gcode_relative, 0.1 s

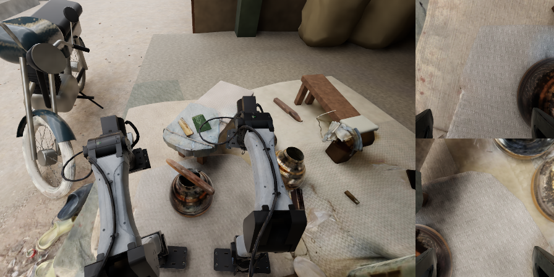R 335 -143 272, 46 -6 -88, -11 -99 1, 78. L 220 247 266, 37 20 -91, 40 -91 -3, 79. Camera -120 -28 802, 67 3 -74, 5 -100 1

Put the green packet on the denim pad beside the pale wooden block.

T1 G91 G1 X-9.4 Y-9.0 Z-1.1 A-0.1 B0.5 C-1.4 S77.9
T2 G91 G1 X0.0 Y0.0 Z0.0 A0.0 B0.0 C0.0 S79.8
